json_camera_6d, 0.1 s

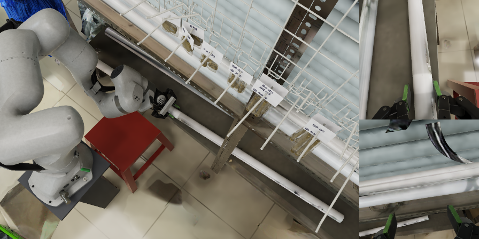R 542 299 703, 52 -45 73, 77 61 -18, 88. L -24 -37 1493, 61 42 67, -52 85 -5, 44. Camera 1443, 0 -31 -95
{"right": {"position": [0.542, 0.299, 0.703], "rotation": [0.368, -0.654, -0.661, 0.771, 0.612, -0.176], "gripper": 0.088}, "left": {"position": [-0.024, -0.037, 1.493], "rotation": [0.594, 0.317, -0.739, -0.521, 0.852, -0.053], "gripper": 0.044}}

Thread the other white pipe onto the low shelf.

{"right": {"position": [0.542, 0.299, 0.703], "rotation": [0.368, -0.654, -0.661, 0.771, 0.612, -0.176], "gripper": 0.088}, "left": {"position": [-0.022, -0.036, 1.497], "rotation": [0.599, 0.317, -0.736, -0.521, 0.851, -0.058], "gripper": 0.007}}
